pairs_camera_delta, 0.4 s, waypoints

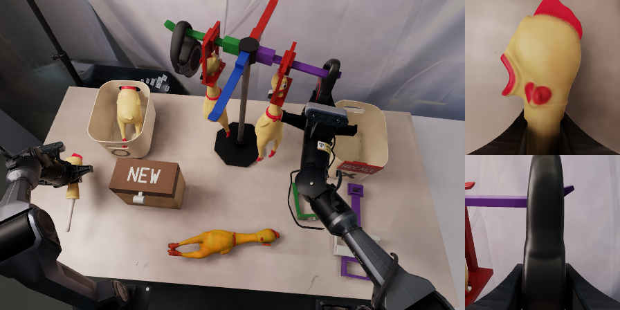R 206 -132 639, 22 -87 44, 97 21 -6, 29. L -499 77 864, -6 27 96, 96 -25 13, 21. Camera 902, 2 -44 -90

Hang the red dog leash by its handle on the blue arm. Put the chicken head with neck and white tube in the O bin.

R: position x=+30 y=+10 z=-13 rotation rx=+0.5 ry=+0.4 rz=-0.2 grip=-29 | L: position x=+4 y=-35 z=-51 rotation rx=+3.1 ry=-1.4 rz=+0.8 grip=-21
